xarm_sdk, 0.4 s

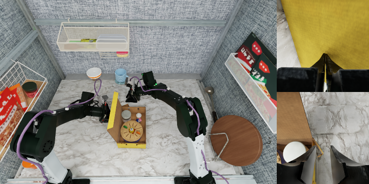R 448 37 133, 7 91 -41, 100 -7 3, 28. L 316 97 104, 15 -87 -47, 0 -47 88, 0. Camera -76 -17 806, 65 -2 -76, -2 -100 1
right.set_servo_cartesian([448.0, 36.8, 133.1, 176.2, -65.6, 89.5])
right.set_gripper_position(281)
left.set_servo_cartesian([316.0, 97.4, 104.0, 117.8, -4.2, 7.5])
left.set_gripper_position(0)

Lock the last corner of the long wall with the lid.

right.set_servo_cartesian([436.5, 37.7, 121.8, 181.2, -64.3, 85.9])
right.set_gripper_position(285)
left.set_servo_cartesian([315.9, 97.4, 104.3, 117.8, -4.2, 7.5])
